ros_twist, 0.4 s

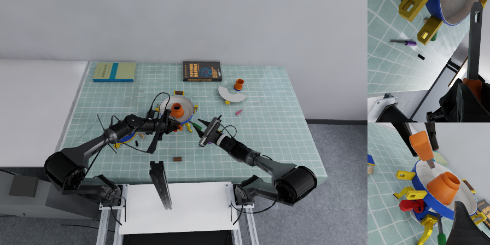R 259 -90 212, 72 67 -19, 64 -54 55, 30. L 250 9 221, 31 -79 -54, 54 -32 78, 16. Camera -194 -8 968, 52 -2 -85, -1 -100 2

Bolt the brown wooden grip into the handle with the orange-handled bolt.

right_twist: {linear: {x: -0.069, y: 0.033, z: 0.018}, angular: {x: -0.11, y: -0.41, z: 0.34}}
right_gripper: {position: 0.031}
left_twist: {linear: {x: 0.000, y: 0.000, z: 0.000}, angular: {x: 0.00, y: 0.00, z: 0.00}}
left_gripper: {position: 0.000}
